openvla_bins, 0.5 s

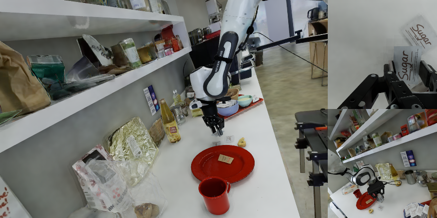R 276 122 940, 36 89 27, 47 8 -88, 38. Camera 525, -31 -90 -29

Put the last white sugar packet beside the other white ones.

137 133 151 138 148 137 71
